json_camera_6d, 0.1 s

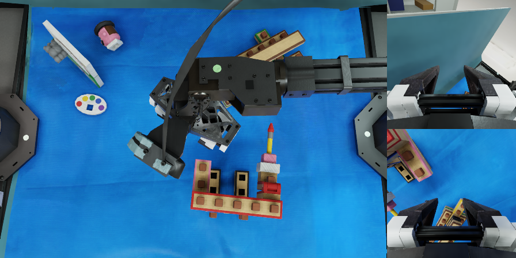R -1 -3 625, -4 29 96, -83 -54 13, 47. L -16 -351 447, 72 -59 36, 69 61 -39, 47. Camera 770, 1 -23 -97
{"right": {"position": [-0.001, -0.003, 0.625], "rotation": [-0.556, 0.788, -0.265, -0.830, -0.543, 0.126], "gripper": 0.047}, "left": {"position": [-0.016, -0.351, 0.447], "rotation": [-0.009, -0.535, -0.845, 0.692, 0.607, -0.391], "gripper": 0.047}}

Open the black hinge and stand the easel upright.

{"right": {"position": [0.008, -0.037, 0.628], "rotation": [-0.626, 0.772, -0.112, -0.778, -0.606, 0.168], "gripper": 0.048}, "left": {"position": [-0.017, -0.352, 0.443], "rotation": [-0.012, -0.528, -0.849, 0.690, 0.610, -0.389], "gripper": 0.048}}
